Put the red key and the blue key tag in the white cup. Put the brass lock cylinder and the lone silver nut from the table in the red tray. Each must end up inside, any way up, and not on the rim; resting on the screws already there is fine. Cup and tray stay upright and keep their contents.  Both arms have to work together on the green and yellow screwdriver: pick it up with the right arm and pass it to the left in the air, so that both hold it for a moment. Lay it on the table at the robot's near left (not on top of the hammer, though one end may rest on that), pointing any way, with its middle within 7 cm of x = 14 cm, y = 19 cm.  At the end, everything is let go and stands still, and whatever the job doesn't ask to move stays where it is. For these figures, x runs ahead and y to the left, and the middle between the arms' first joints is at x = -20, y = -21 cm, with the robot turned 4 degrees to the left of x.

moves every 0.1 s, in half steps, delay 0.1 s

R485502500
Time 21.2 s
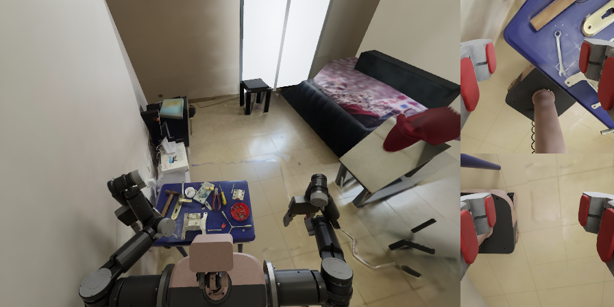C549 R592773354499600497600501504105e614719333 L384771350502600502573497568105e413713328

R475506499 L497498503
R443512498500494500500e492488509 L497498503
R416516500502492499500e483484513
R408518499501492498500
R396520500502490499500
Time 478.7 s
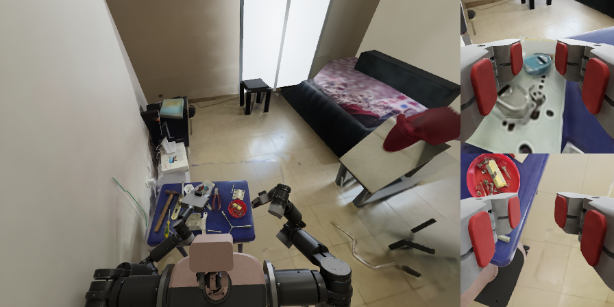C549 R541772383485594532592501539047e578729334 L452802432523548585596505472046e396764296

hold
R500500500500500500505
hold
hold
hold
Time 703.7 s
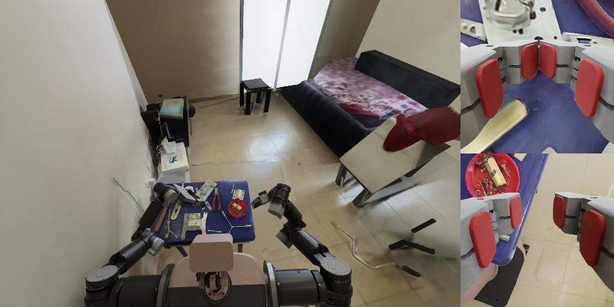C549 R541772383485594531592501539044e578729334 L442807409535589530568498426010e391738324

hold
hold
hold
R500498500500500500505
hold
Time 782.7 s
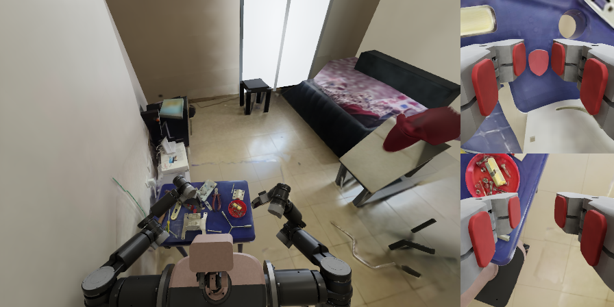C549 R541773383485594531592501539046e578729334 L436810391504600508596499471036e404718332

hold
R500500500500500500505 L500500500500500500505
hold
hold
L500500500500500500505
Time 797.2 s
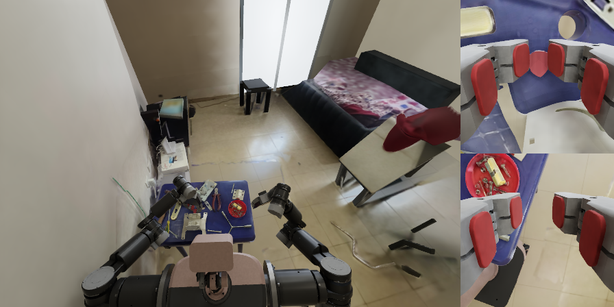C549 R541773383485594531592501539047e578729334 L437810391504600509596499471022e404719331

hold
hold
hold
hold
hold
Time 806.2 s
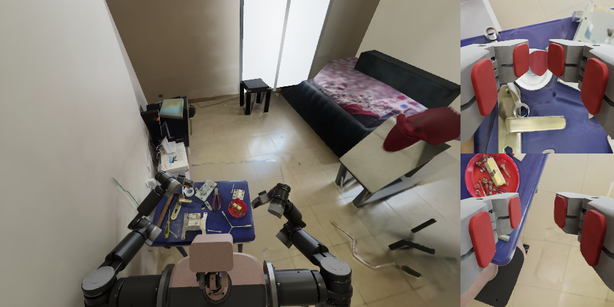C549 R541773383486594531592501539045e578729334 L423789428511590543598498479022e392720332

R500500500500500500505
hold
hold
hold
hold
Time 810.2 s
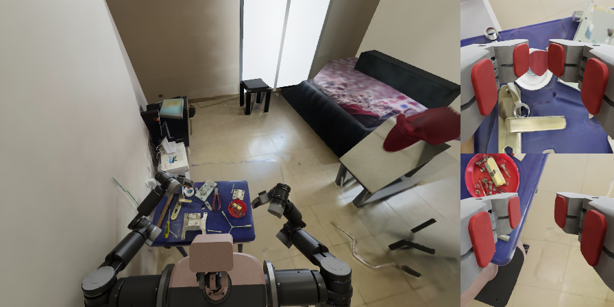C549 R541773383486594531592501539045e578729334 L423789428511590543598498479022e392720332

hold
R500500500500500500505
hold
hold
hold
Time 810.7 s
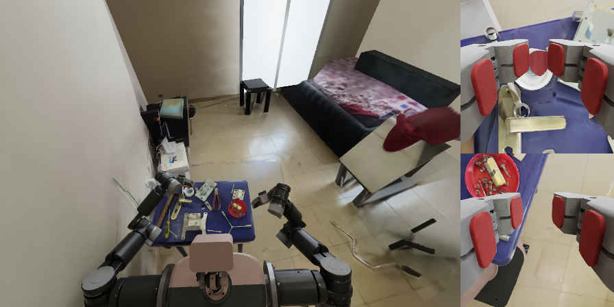C549 R541773383486594531592501539045e578729334 L423789428511590543598498479022e392720332

hold
hold
hold
hold
hold
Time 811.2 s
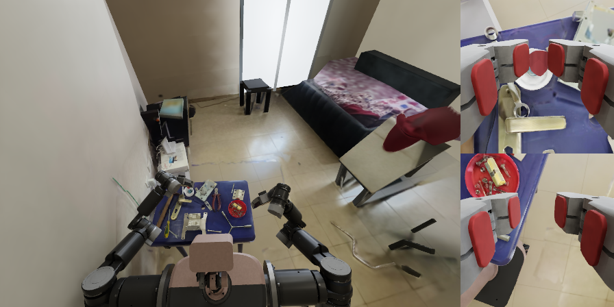C549 R541773383486594531592501539047e578729334 L423789428511590543598498479022e392720332

hold
R500500500500500500505 L496510499
L492518500
L489526499
L489530499
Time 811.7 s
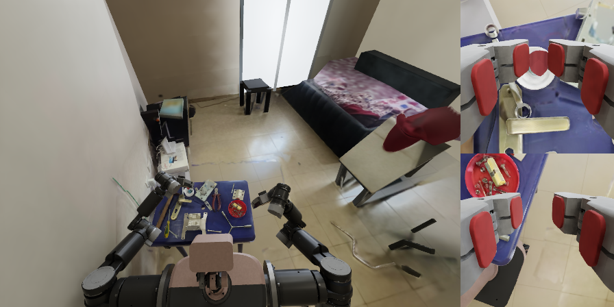C549 R541773383486594531592501539046e578729334 L422792428511590543598498479022e391722331

L495530497
L499528498
L500516500
R500500500500500500506 L500504500
hold
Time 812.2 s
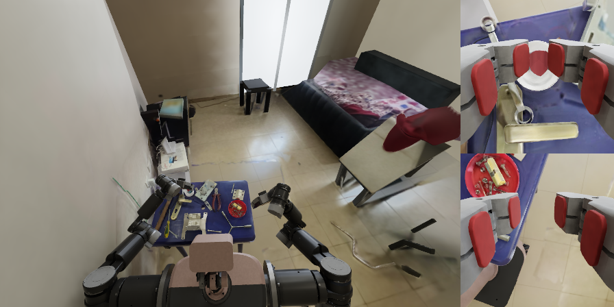C549 R541773383486594531592501539048e578729334 L422797428511589543598498479022e390725330

hold
L500500500500500500521
L500500500500500500521
L500498500500500500506
hold
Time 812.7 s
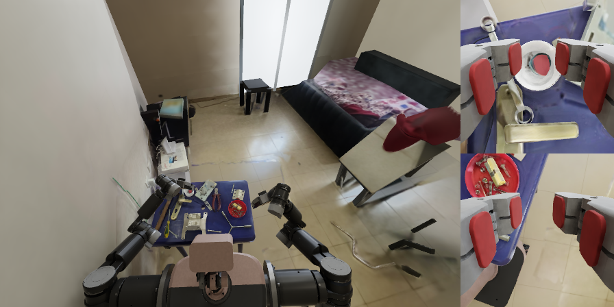C549 R541773383486594531592501539045e578729334 L421797428511589543598498479044e390725330

hold
L500500500500500500508
hold
R500500500500500500505
L499500498500500500508
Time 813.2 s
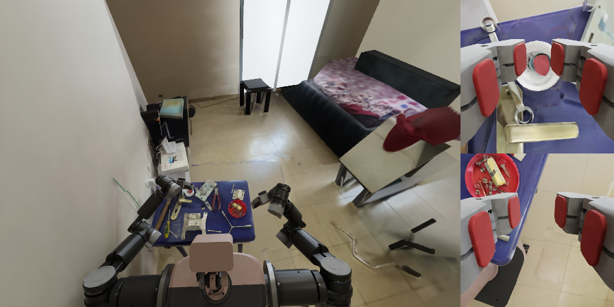C549 R541773383486594531592501539048e578729334 L421797428511589543598498479040e390725330

hold
R500500500500500500505
L500500500500500500508
hold
hold
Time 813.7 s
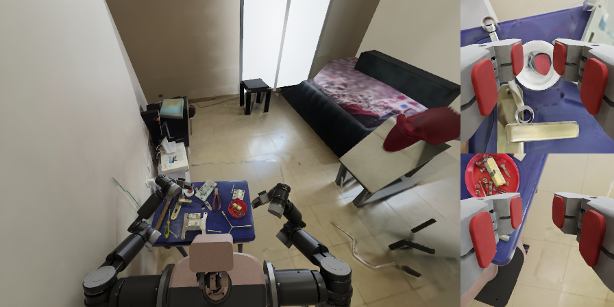C549 R541773383486594531592501539045e578729334 L421797428511589543598498479039e390725330

L500500500500500500507
hold
hold
R500500500500500500505 L500500500500500500508
hold
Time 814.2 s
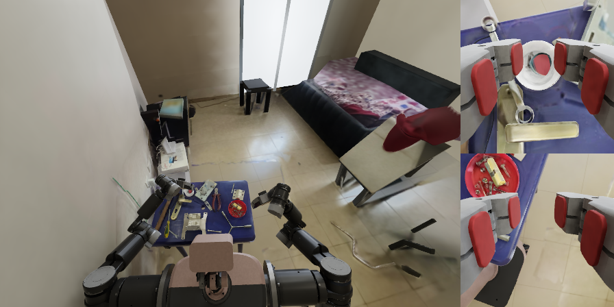C549 R541773383486594531592501539047e578729334 L421797428511589543598498479042e390725330

hold
R500500500500500500505 L500500500500500500508
hold
hold
L500500500500500500508
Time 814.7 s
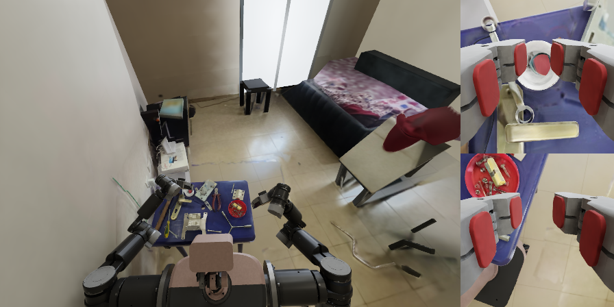C549 R541773383486594531592501539045e578729334 L421797428511589543598498479044e390725330

hold
hold
L500500500500500500507
R500500500500500500505
hold
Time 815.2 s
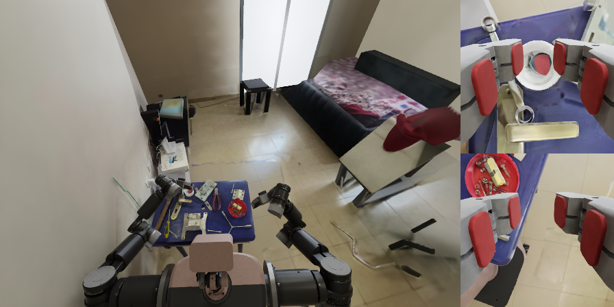C549 R541773383486594531592501539048e578729334 L421797428511589543598498479035e390725330

L500500500500500500507
hold
hold
L500500500500500500506
hold
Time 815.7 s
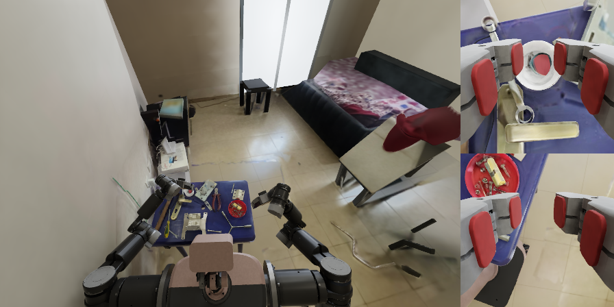C549 R541773383486594531592501539043e578729334 L421797428511589543598498479044e390725330

R500500500500500500505
L500500500500500500506
hold
hold
L500500500500500500506
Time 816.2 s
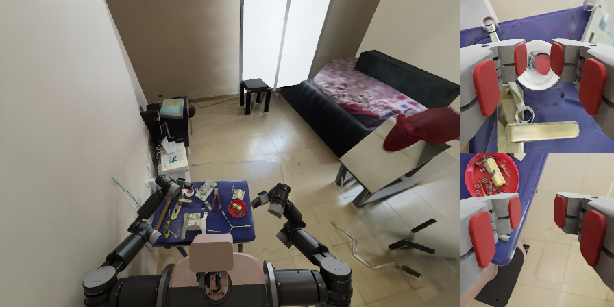C549 R541773383486594531592501539048e578729334 L421797428511589543598498479044e390725330

hold
hold
L500500500500500500507
hold
hold
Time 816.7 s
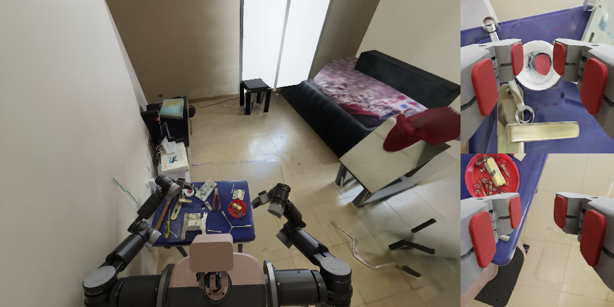C549 R541773383486594531592501539042e578729334 L421797428511589543598498479035e390725330

R500500500500500500505 L500500500500500500507
hold
hold
L501500502500500500508
hold
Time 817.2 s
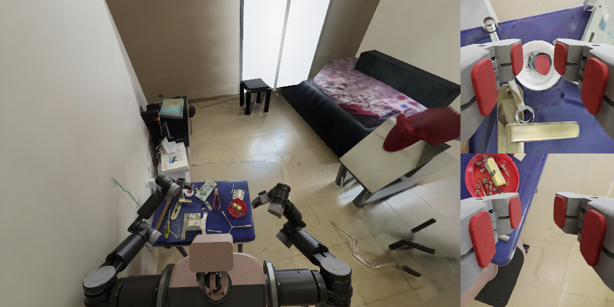C549 R541773383486594531592501539048e578729334 L421797428511589543598498479042e390725330

hold
L500498500500500500508
R500500500500500500505
hold
L500500500500500500507
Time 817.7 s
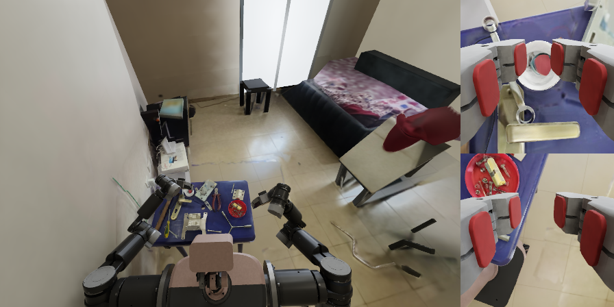C549 R541773383486594531592501539045e578729334 L421797428511589543598498479040e390725330

hold
hold
L500500500500500500508
hold
R500500500500500500505
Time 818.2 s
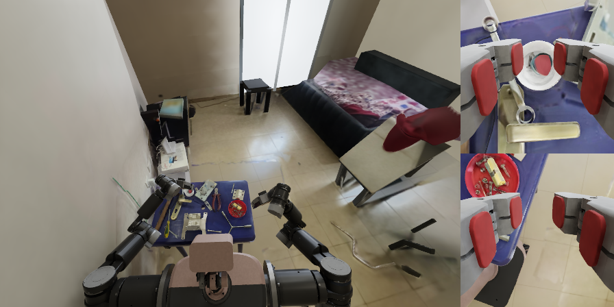C549 R541773383486594531592501539048e578729334 L421797428511589543598498479036e390725330

L500500500500500500506
hold
R500500500500500500505
L500500500500500500508
hold
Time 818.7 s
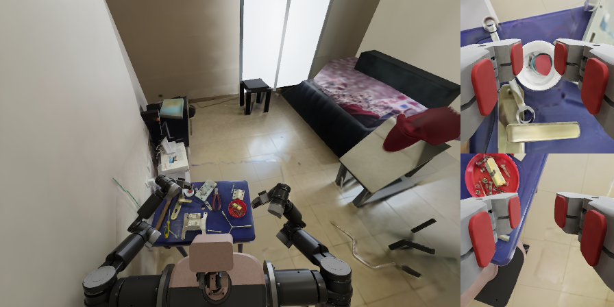C549 R541773383486594531592501539044e578729334 L421797428511589543598498479042e390725330

hold
L500500500500500500509
hold
hold
R500500500500500500505 L500500500500500500507
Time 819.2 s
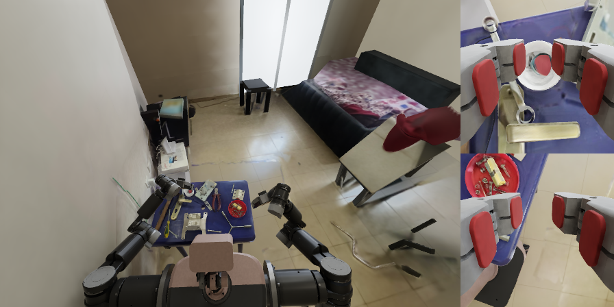C549 R541773383486594531592501539049e578729334 L421797428511589543598499479045e390725330

hold
hold
L500500500500500500506
hold
hold
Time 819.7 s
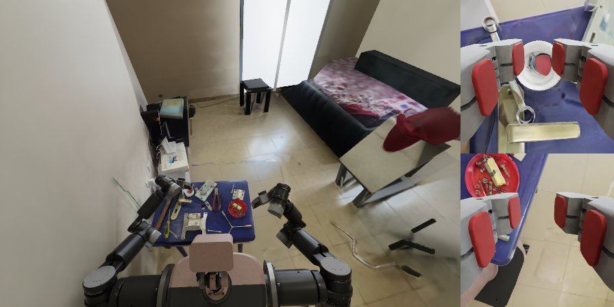C549 R541773383486594531592501539044e578729334 L421797428511589543598499479035e390725330

L500500500500500500508
hold
hold
L500500500500500500508
R500500500500500500505
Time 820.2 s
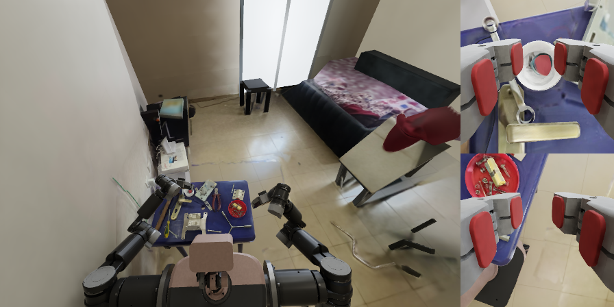C549 R541773383485594531592501539048e578729334 L421797428511589543598499479040e390725330

hold
L500500500500500500507
hold
hold
L500500500500500500506
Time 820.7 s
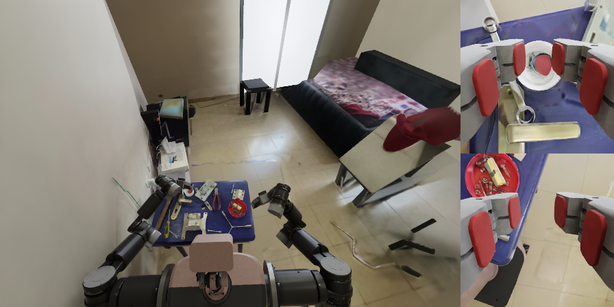C549 R541773383485594531592501539046e578729334 L421797428511589543598499479044e390725330

hold
R500500500500500500506
L500500500500500500505
hold
hold
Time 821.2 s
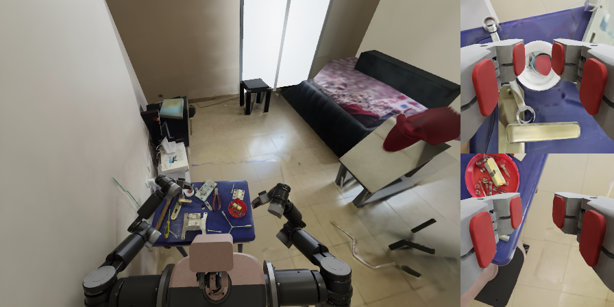C549 R541772383485594531592501539044e578729334 L421797428511589543598499479039e390725330

L500500500500500500506
hold
hold
R500500500500500500505
hold
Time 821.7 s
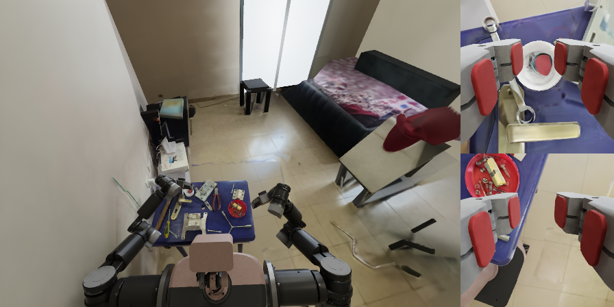C549 R541772383485594531592501539048e578729334 L421797428511589543598499479040e390725330

L500500500500500500505
hold
hold
L500500500500500500507
L500484500500500500468
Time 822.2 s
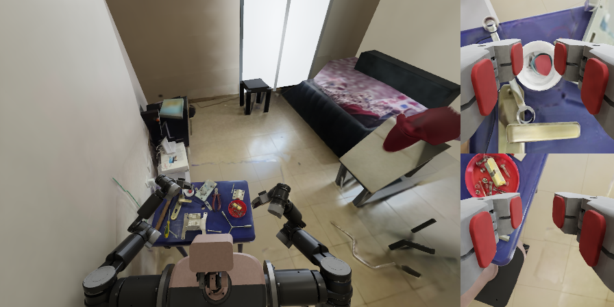C549 R541772383485594531592501539045e578729334 L421797428511589543598499479043e390724330

L500468500500500500468
L520470504506508498506
L540478507508516498500
R500500500500500500505 L565496507511526495500
L581506511515532493500
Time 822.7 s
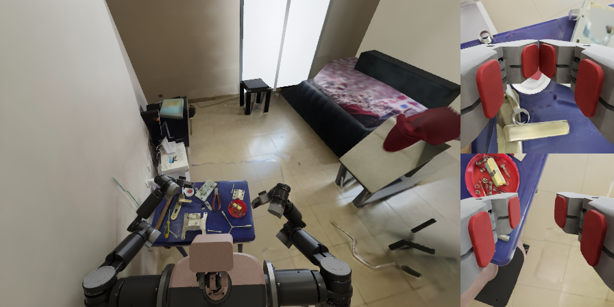C549 R541772383485594531592501539047e578729334 L429791430518587547595498468011e390725330

L584514508513532494500
R500500500500500500505 L586514507513532494500
L571530508511526495500e513528488
L556548506509522495500e516530485
L532548501505512496500
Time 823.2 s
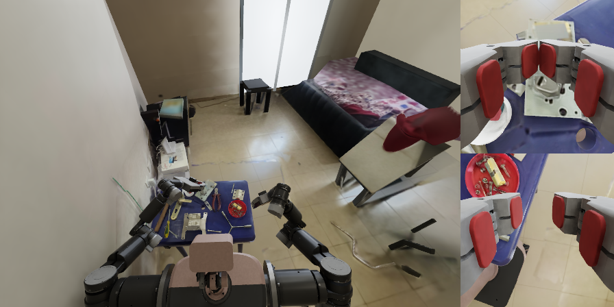C549 R541772383485594531592501539046e578729334 L449797433535579550582499443010e391731328

L510542499
L502524499
L499508498
R500500500500500500505
hold
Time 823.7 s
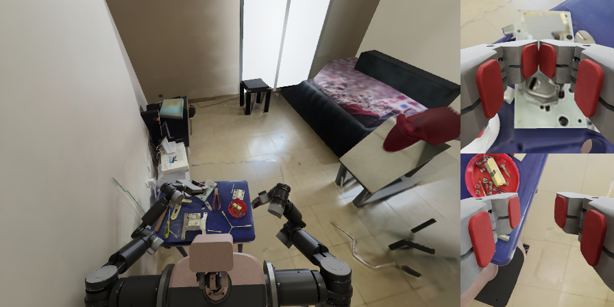C549 R541772383485594531592501539047e578729334 L450803432536579550582498443010e392735326

hold
R500500500500500500505
hold
hold
hold
